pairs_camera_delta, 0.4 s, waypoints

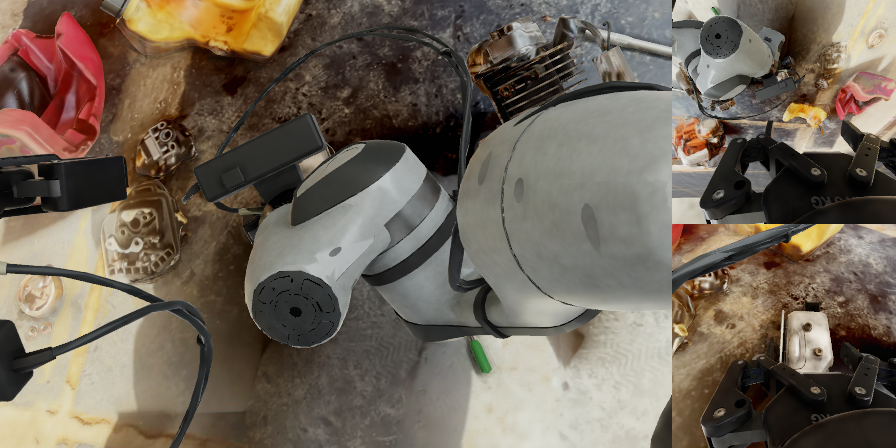R -27 -50 950, 1 -34 94, 90 -41 -16, 87. L -186 -34 572, 27 -15 95, -96 2 28, 88. Camera 855, -28 -32 -90

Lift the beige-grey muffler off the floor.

R: rotation rx=+0.1 ry=+0.0 rz=+0.0 grip=-43
